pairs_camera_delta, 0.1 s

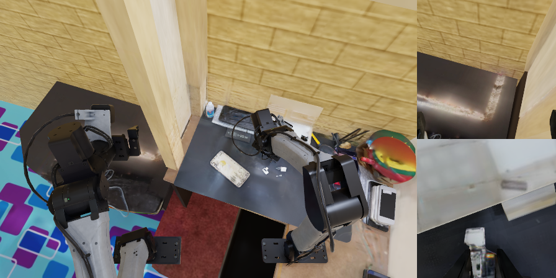R 225 32 923, 25 12 96, 81 52 -27, 20. L -234 -23 637, 1 -53 85, 100 0 -2, 98. Camera 868, -1 -42 -91

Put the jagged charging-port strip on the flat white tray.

R: position x=-3 y=-12 z=-29 rotation rx=+4.7 ry=-0.2 rz=-3.1 grip=-4 | L: rotation rx=+0.1 ry=+0.0 rz=+0.0
